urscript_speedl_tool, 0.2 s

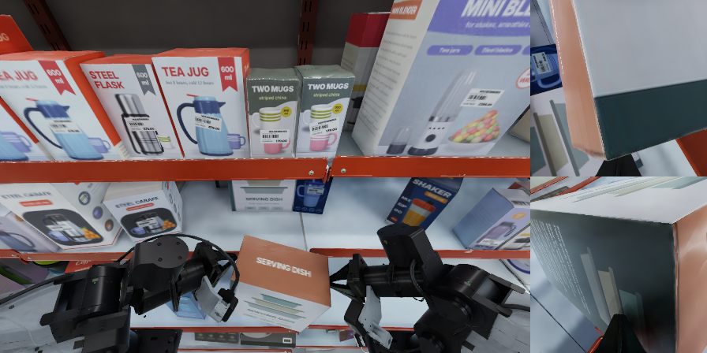R 151 486 191, -74 63 22, -57 -77 29, 0. L -81 438 226, 64 50 57, -43 86 -28, 0. Camera 883, 0 64 77, 100 1 0

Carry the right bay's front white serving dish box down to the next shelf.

speedl(in_tool([-0.014, -0.055, 0.070, 0.29, -0.02, -0.06]), a=5) # right
rq_move(255) # right
speedl(in_tool([0.003, 0.073, 0.069, -0.28, 0.12, 0.27]), a=5) # left
rq_move(255) # left
